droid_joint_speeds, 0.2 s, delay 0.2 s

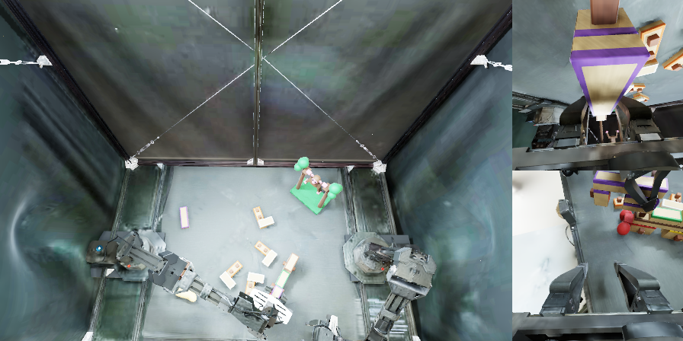R joints 68 14 32 -65 60 128, -272 -184 65, 20 76 -62, 97 -26 0, 46. L joints -25 44 -37 30 81 89, -141 -85 88, 43 -26 -87, 50 86 -1, 30. Camera -223 8 1241, 45 -1 -89, 1 -100 2

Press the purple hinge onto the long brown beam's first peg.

[0.00, 0.00, 0.00, 0.00, 0.00, 0.00, 0.25, 0.02, 0.01, -0.02, 0.00, -0.01, 0.02, 1.00]
